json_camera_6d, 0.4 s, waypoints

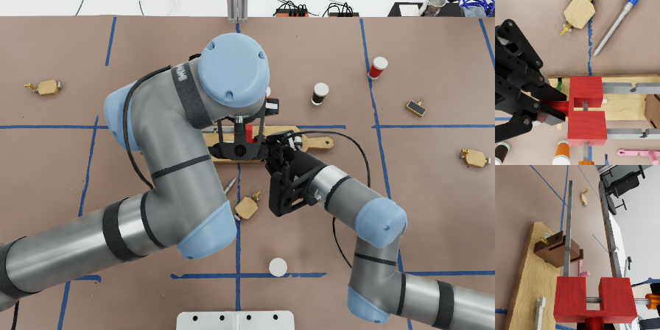R 29 -47 704, -62 -47 63, 1 -81 -59, 19. L -8 -106 657, 1 -1 100, -100 -2 1, 15. Camera 813, 2 -35 -94
{"right": {"position": [0.029, -0.047, 0.704], "rotation": [-0.788, 0.358, -0.501, 0.011, -0.805, -0.593], "gripper": 0.019}, "left": {"position": [-0.008, -0.106, 0.657], "rotation": [-0.018, 1.000, 0.009, -1.000, -0.018, 0.011], "gripper": 0.015}}

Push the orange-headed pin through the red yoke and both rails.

{"right": {"position": [0.029, -0.047, 0.704], "rotation": [-0.788, 0.358, -0.501, 0.011, -0.806, -0.592], "gripper": 0.000}, "left": {"position": [-0.009, -0.092, 0.666], "rotation": [-0.017, 1.000, 0.007, -1.000, -0.017, 0.009], "gripper": 0.000}}
